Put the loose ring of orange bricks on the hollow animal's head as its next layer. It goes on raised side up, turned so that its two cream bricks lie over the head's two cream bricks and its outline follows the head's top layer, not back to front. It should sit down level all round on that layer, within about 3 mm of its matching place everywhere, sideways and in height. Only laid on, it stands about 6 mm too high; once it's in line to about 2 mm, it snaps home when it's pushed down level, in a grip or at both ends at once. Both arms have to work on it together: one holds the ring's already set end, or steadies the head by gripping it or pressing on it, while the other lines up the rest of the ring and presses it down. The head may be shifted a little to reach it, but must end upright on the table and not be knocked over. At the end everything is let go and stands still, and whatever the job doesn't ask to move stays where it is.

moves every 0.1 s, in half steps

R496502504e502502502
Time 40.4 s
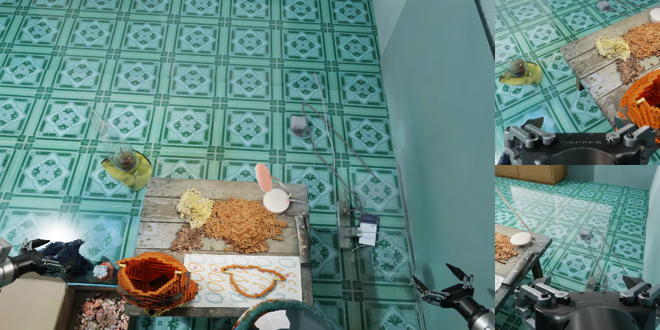C562 R625773313473555579595500532104e597734176 L369773325530583547584501445104e381713206

R485506512502496502500e505506507
R467512526502492504500e510512515
R451518541503490506500e515518526
R434522551503486506500e519522532
R417524557505482509500e522524541
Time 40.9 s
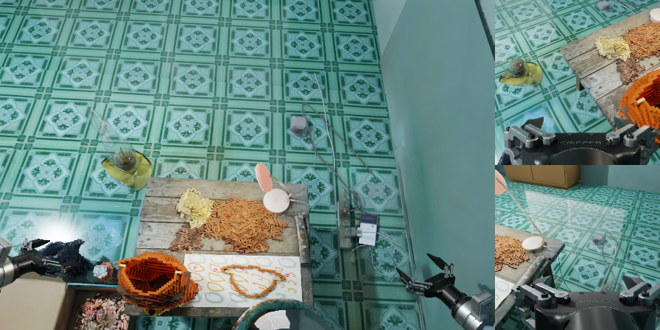C562 R611777323462551577591504542104e601739183 L369773325530583547584501445104e381713206

R402524564505478509500e527526547
R388528566505476509500e530528554
R376526565505474509500e531528562
R365526559503470506500e533526566
R361526553504468504500e536522572
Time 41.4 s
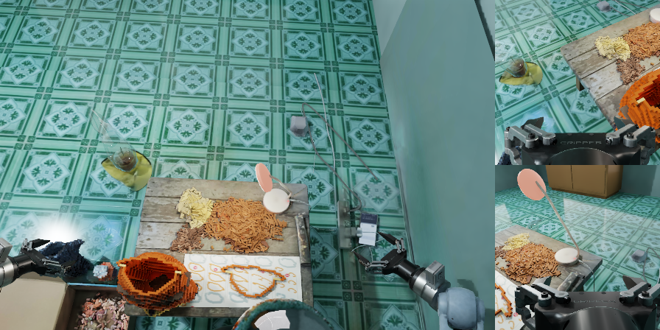C562 R583783337443546569579507560104e608744196 L369773325530583547584501445104e381713206

R356524544504468504500e538518575
R358530532502468502500e538512577
R359532520502466498500e537508581
R368536507503466494500e537502581
R378540494501466494500e537496579
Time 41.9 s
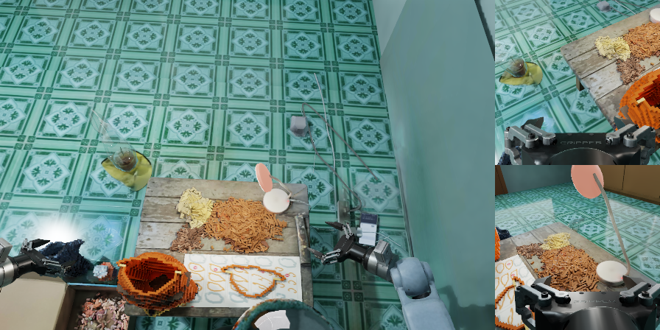C562 R547791343426545550559506581104e617746215 L369773325530583547584501445104e381713206

R391546482499466492500e535490578
R408552474499468488500e536484576
R425556465500470486500e534480570
R442560459498472486500e531476566
R461562457498476486500e529474562
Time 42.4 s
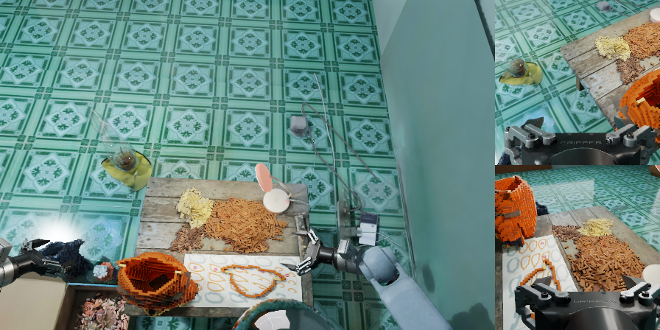C562 R527804335421553529536502593104e625742233 L369773325530583547584501445104e381713206

R477562457498478484500e528470555
R491562455498480484500e525470549
R501558458498482484500e521470543
R510556461498484486500e518472536
R516546468497486488500e517474532
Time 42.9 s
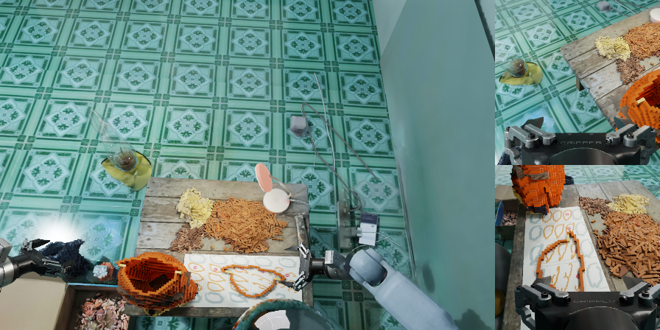C562 R525819324424564515520500598104e631735244 L369773325530583547584501445104e381713206

R521542472497490488500e513476524
R521532478499492490500e512480517
R516524484499494492500e509484513
R511514491e505490507
R506506499e502496502
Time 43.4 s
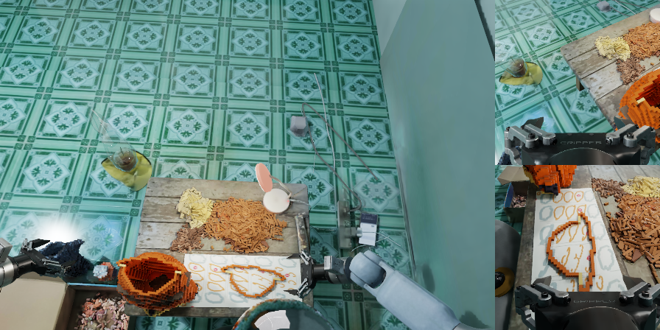C562 R529825319428569510515500599104e633731248 L369773325530583547584501445104e381713206

R504502500
hold
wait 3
R498512502500500500481 L519504496498514504485
R492522501500500500481 L537506492495530508485
R488526501500500500466 L547508491493538507474
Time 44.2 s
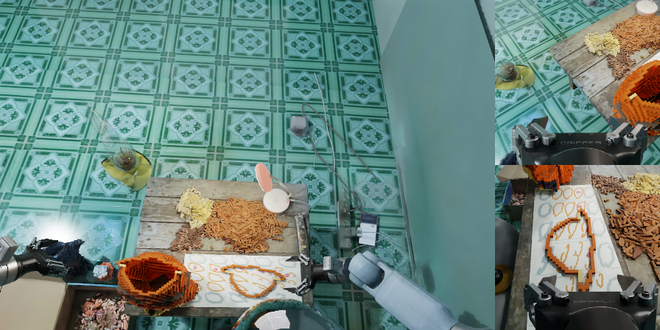C562 R528827319428569510515500599086e632732248 L373774325533585542576503435089e379711208

R488526501500500500476 L547510491493536507481e473448523
R488526503500500500465 L545510491493536509473e475446523
R488526501500500500476 L546510487493536509482
R490526501500500500484 L546508489493536509474
R492526501500500500495 L547510489493538509482
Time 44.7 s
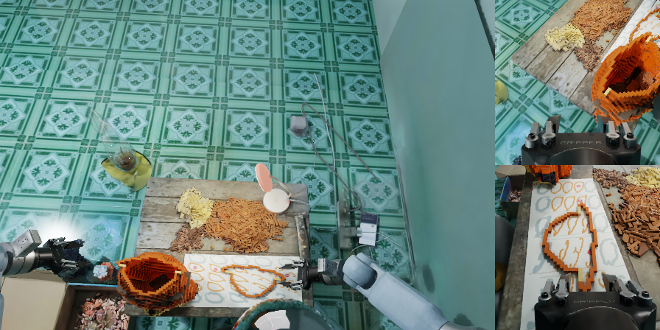C562 R526834320428569510514500599047e629736249 L385776323537589526551504414052e374701214

R496518500498500500493 L549510489493538509474e480458538
R498512500498500500493 L547510489493536507482e482456538
R498504502500500500495 L529506493495522506488
R496502500500500500460 L525504495496518504482
R498500498500500500460 L525504493495522506484
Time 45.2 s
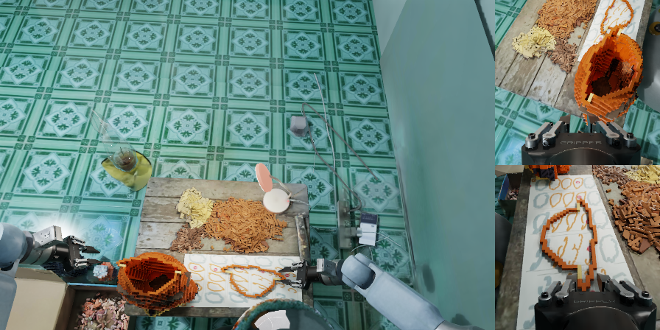C562 R526836320429569510515500599027e628738250 L393777321537592513529502404022e371695221

R498500498500500502470 L529506493495524506489
R498500498500500502477 L519506494498514504500
R498502498500500500477 L515504496498510502484e494480513
R498500498500500500477 L515504496498512502485e494478515
L515504496498512504492
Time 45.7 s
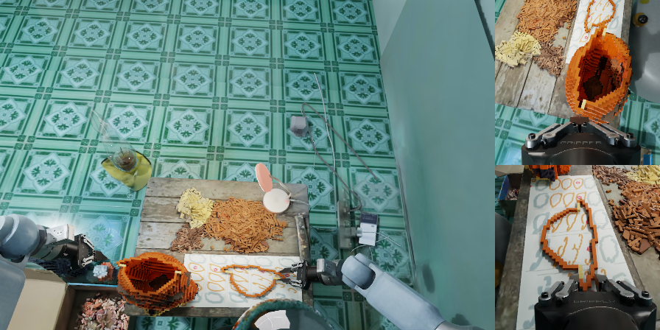C562 R526836320428569511514500599023e628738250 L398778320535593506516500401000e369691226

L513502495498510502500
L512500497498510502500
L512502499500510502500
L512502499500510502500
L508502497498506502500
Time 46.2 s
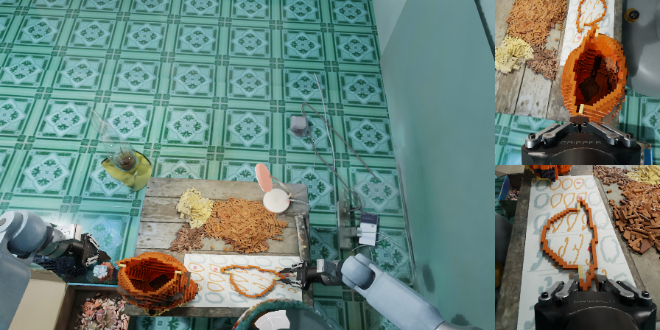C562 R526836320428569510514500599023e628737249 L401778320534594503509500400000e369690229

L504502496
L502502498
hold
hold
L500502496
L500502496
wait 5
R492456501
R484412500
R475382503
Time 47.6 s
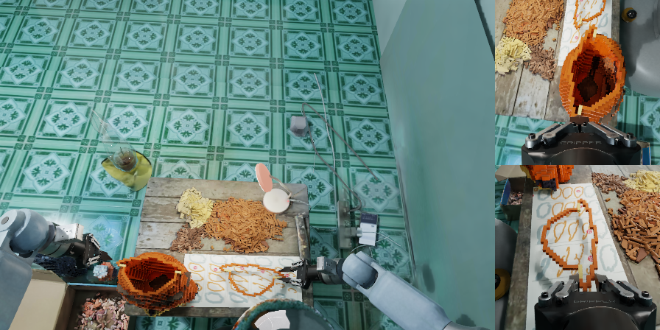C562 R524826320429570511515501599020e631734249 L401778320534594502508499400000e369690229

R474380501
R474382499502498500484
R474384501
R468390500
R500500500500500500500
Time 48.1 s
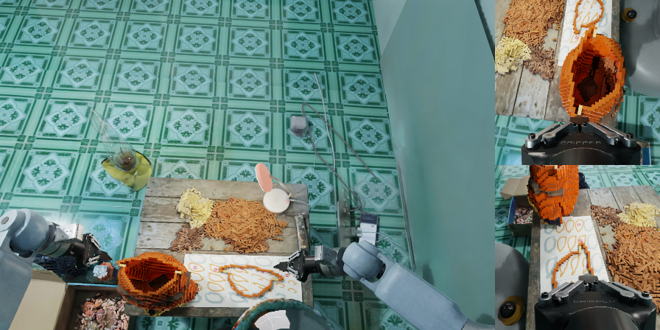C562 R519801320429569511515499599000e635727249 L401778320534594502508499400000e369690229

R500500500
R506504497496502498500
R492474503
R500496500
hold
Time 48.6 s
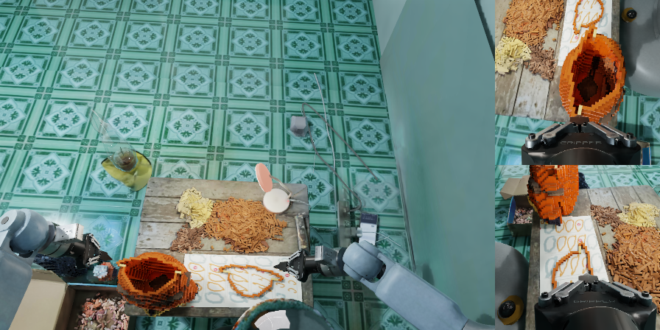C562 R519801320429570511515500599000e635727249 L401778320534594502508499400000e369690229

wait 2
R510528499500500500515
R520556498500500500515
R522556498498502498513
R518552498498502500520
R516550500500500502517
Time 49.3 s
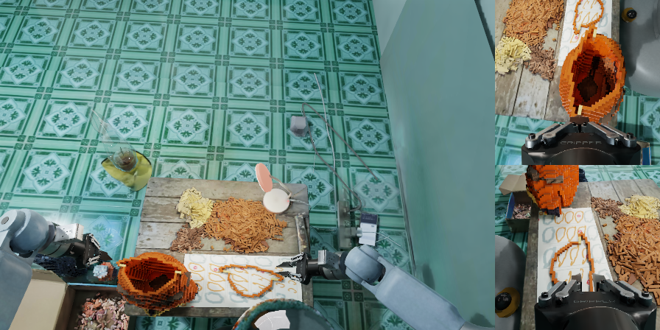C562 R523811319428569511515500599022e635728248 L401778320534594502508499400000e369690229

R520556498498502500512
R514534500
R510526501500500498517
R510526501500500500516
R510528499500500500512
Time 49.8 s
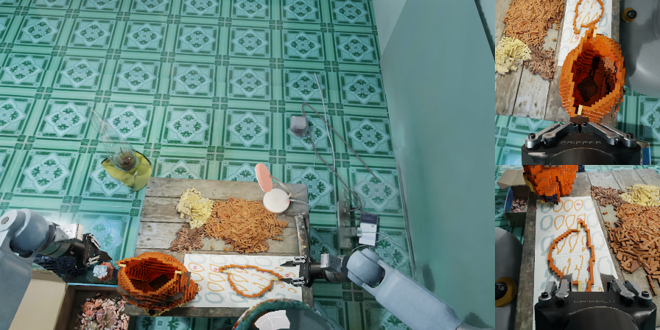C562 R526819319428569511515500599043e634730248 L401778320534594502508499400000e369690229

R508526499
R504520498
R506516501
R506516501
R506516501
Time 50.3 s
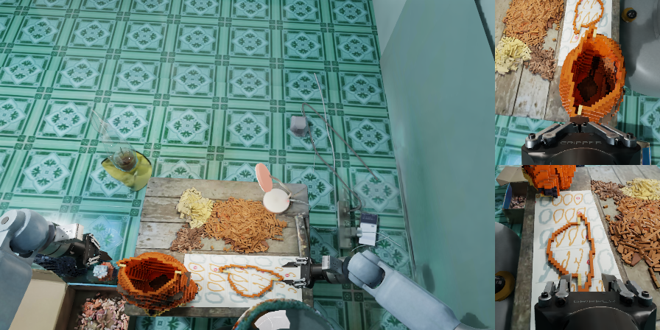C562 R527823319428569511515500599045e633731247 L401778320534594502508499400000e369690229

R504516498
R504512498
R502506500
hold
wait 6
R494512501
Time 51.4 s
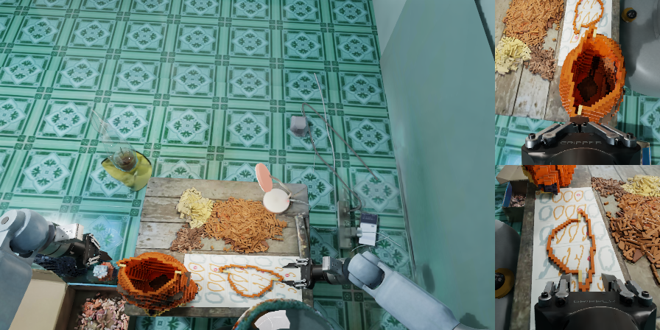C562 R528825319429569511515500599045e633732247 L401778320534594502508499400000e369690229

R488522503
R486526500
R490526503
R490524503
R492522503
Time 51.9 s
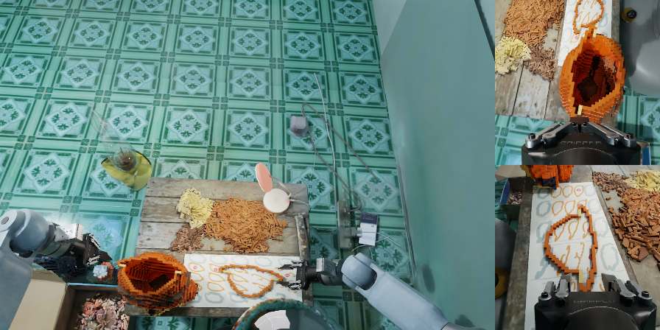C562 R524832319429569511515500599045e629736249 L401778320534594502508499400000e369690229

R494516501
R496514502
R496512502
R498512502
R500512502
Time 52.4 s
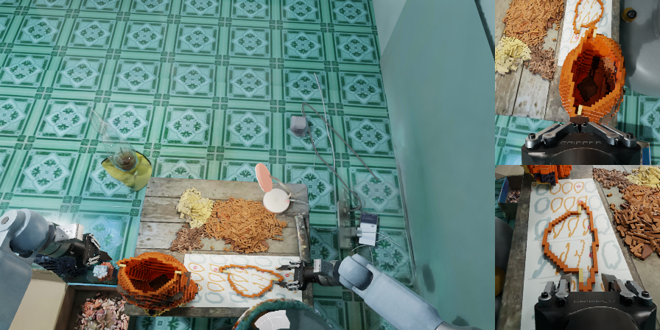C562 R523834320429569511515500599045e628738249 L401778320534594502508499400000e369690229

R500510500500502500495
R500508500500502500495
R500506498500500500460
R500502498500500500460
R500500498500500500469
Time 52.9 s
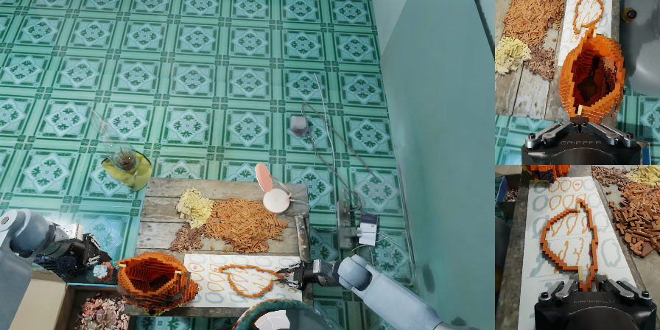C562 R523836320429569512516500599023e628738249 L401778320534594502508499400000e369690229

R500500498500500500477
R500502500500500500477
R500502500500500500477
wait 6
R494456497
R486412498
R476382501
R473376503
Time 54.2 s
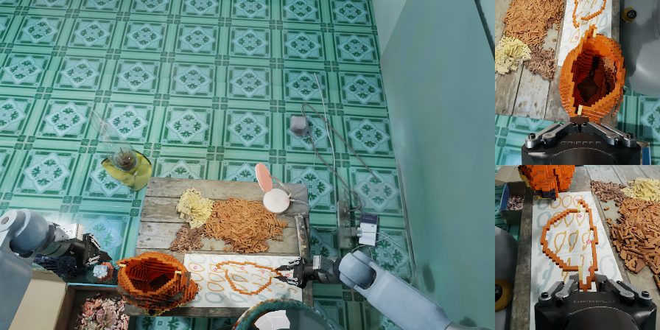C562 R521821319429570512517501599023e631733249 L401778320534594502508499400000e369690229

R476380499
R476380501
R468390498502496502490
R462396498
R454412497
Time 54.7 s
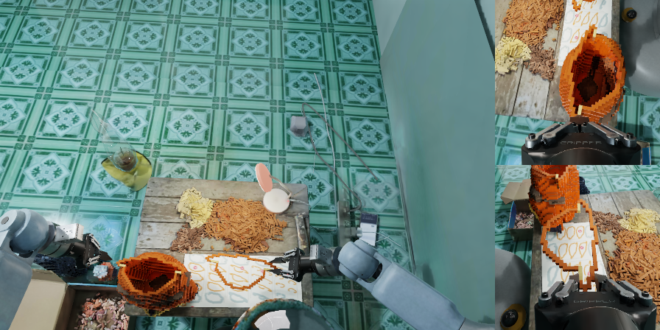C562 R515796319429570511516501599023e634728251 L401778320534594502508499400000e369690229

R446422498
R434440497
R430450498502498500490e474518553
R450468496e485504547
R448478494
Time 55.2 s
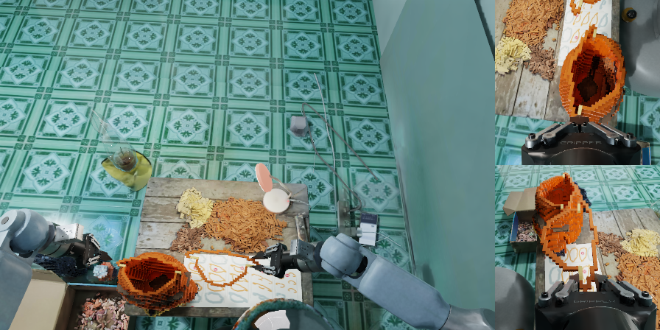C562 R501785319429570511516500599023e629731262 L401778320534594502508499400000e369690229

R436488495
R436488493
R442496496
R434502495500496500490
R428504494
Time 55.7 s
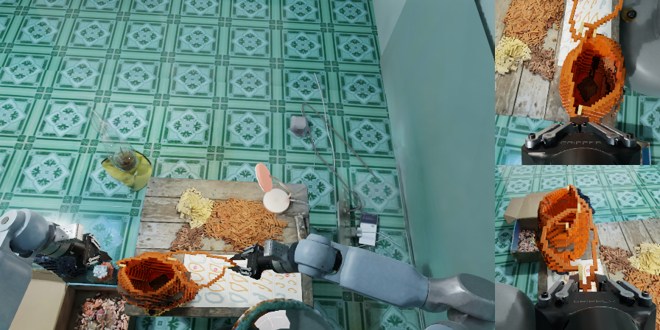C562 R484784318429569510515500599023e623727281 L401778320534594502508499400000e369690229

R430504496e450476587
R430504496e446476585
R432504498
R430506496
R428506496498500498490e433494561
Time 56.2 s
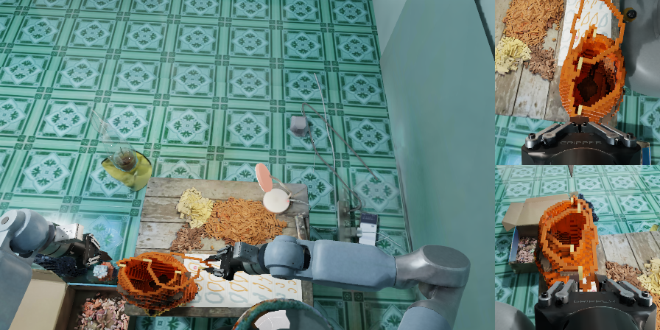C562 R466785317429570510514500599024e609726297 L401778320534594502508499400000e369690229

R434506495e435484559
R459500504
R470502501
R468502500e466480530
R464500496e464470536
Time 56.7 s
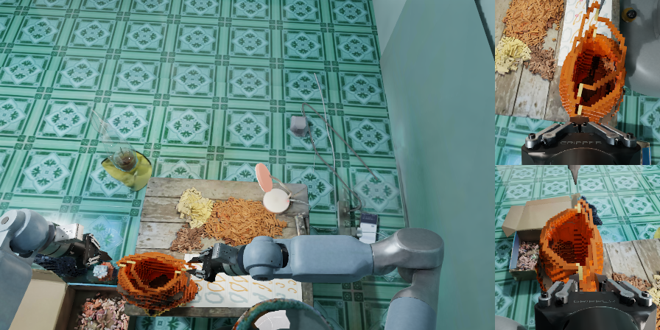C562 R455786317429570510514501599024e598723306 L401778320534594502508499400000e369690229

R476502501
R480502500
R484500498e479470524
R486500496e479458530
R490500503
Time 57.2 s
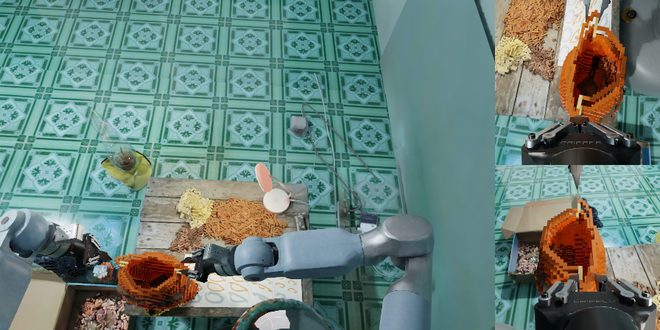C562 R450786317429570510514500599024e592717313 L401778320534594502508499400000e369690229

R488500501
R486500498e479466522
R490500499e479454526
hold
hold
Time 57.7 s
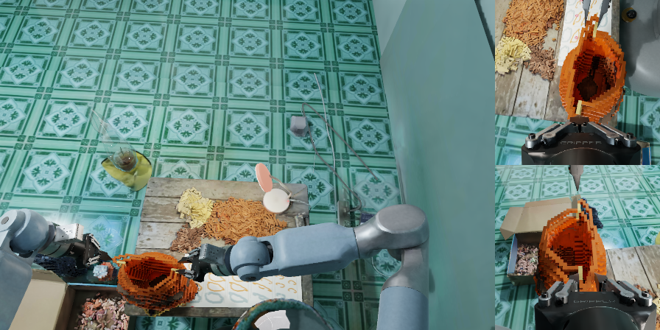C562 R448787317430570510514500599024e588711316 L401778320534594502508499400000e369690229

hold
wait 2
R498504498500498500490 L510518499
R498508498 L518530498
R500510500e491474511 L519528494
R502508500e488468515 L516522498
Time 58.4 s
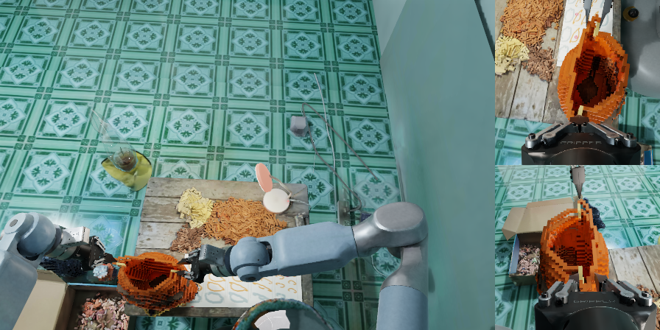C562 R447788316429570509513501599024e587709317 L404783319534594502508499400000e369689230

R504508504 L514520498
R502508502 L515520496
R500506500 L512516497
R500504500e493482507 L510512499
R500506500502498502490e493478507 L508510499
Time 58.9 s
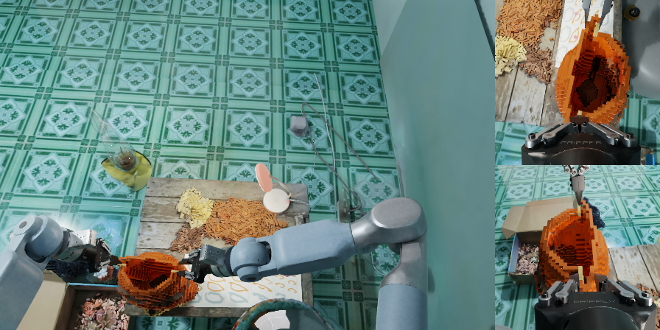C562 R447789316429569509513500599024e586706319 L406787319534594502508499400000e368688232

R502504502 L506510501
R504506502 L504510500
R502504500 L502510500
R502504500 L500510500
R500504500 L500506500
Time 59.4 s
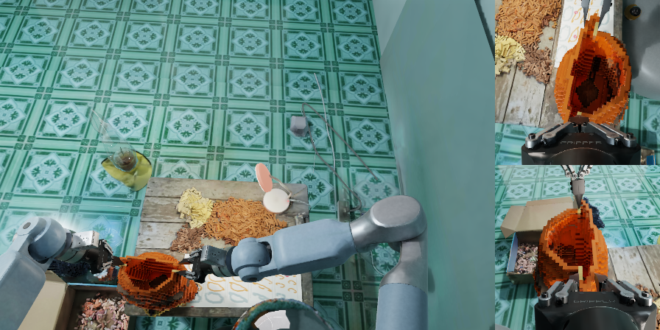C562 R448790317429570509513499599024e585705319 L407789319534594502508499400000e368688232

hold
hold
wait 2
R500502498 L502504502
R500502496 L502506502
R500502496 L502506500
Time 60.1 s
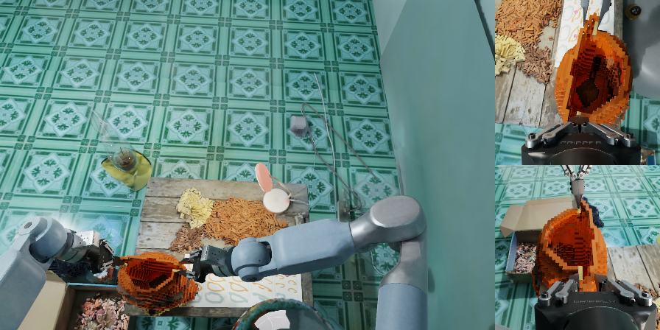C562 R448790317429570510513499599024e585705319 L407790319534594502508499400000e368688233

R500502498 L500506500
R498502498 L500504500
hold
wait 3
R498502498 L500504500
R500504498 L500506500
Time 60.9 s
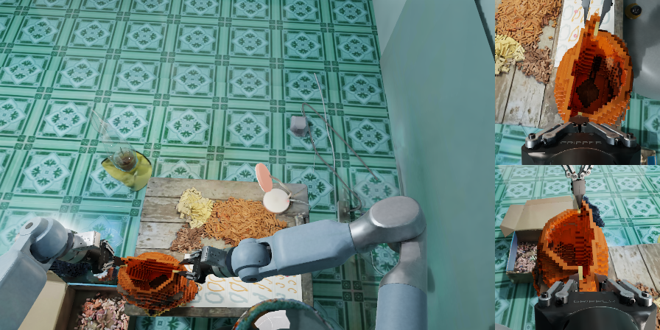C562 R448791317429570509513499599024e585705319 L407791319534594502508499400000e368688233

R500504500 L500506500
R500504500 L500506500
L500504500
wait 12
R500502498498500498523
R500500498498500498523
